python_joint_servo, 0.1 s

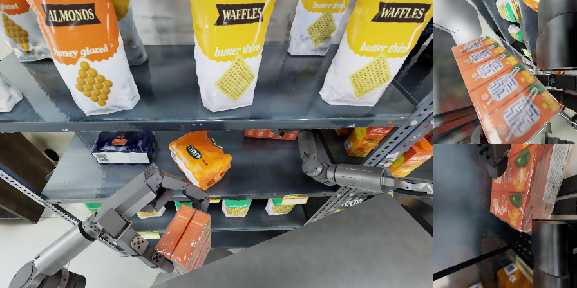R joints 125 -65 17 42 -68 -62 -52, 538 -541 70, 13 -22 -97, -37 89 -25, 56, tips -104 -35 153, -139 -106 145, -116 -126 148, -51 -80 43, -35 -101 42. L joints -78 -101 -80 91 -97 -64 -116, 196 -4 250, -63 -48 -62, 73 -64 -24, 70, tips -104 8 160, -144 126 138, -110 134 145, -47 83 41, -29 104 41. Torso joints 14. Base. Head -20 50. Camera 32 -24 706, 61 -23 -76, -34 -94 1
right.servo_j([2.178, -1.129, 0.296, 0.739, -1.187, -1.088, -0.916])
right.gripper.move(0.056)
right.move_thumb(-0.104, -0.035, 0.153)
right.move_index(-0.139, -0.106, 0.145)
right.move_middle(-0.116, -0.126, 0.148)
right.move_ring(-0.051, -0.080, 0.043)
right.move_little(-0.035, -0.101, 0.042)
left.servo_j([-1.361, -1.760, -1.399, 1.594, -1.688, -1.123, -2.020])
left.gripper.move(0.070)
left.move_thumb(-0.104, 0.008, 0.160)
left.move_index(-0.144, 0.126, 0.138)
left.move_middle(-0.110, 0.134, 0.145)
left.move_ring(-0.047, 0.083, 0.041)
left.move_little(-0.029, 0.104, 0.041)
torso.move(0.014)
base.move(0.000, 0.000, 0.000)
head.move(-0.348, 0.873)

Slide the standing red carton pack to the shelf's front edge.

right.servo_j([2.188, -1.119, 0.310, 0.759, -1.163, -1.051, -0.950])
right.gripper.move(0.034)
right.move_thumb(-0.104, -0.034, 0.153)
right.move_index(-0.137, -0.105, 0.143)
right.move_middle(-0.115, -0.125, 0.146)
right.move_little(-0.035, -0.101, 0.041)
left.gripper.move(0.045)
left.move_ring(-0.047, 0.083, 0.040)
left.move_little(-0.029, 0.104, 0.040)
head.move(-0.347, 0.873)
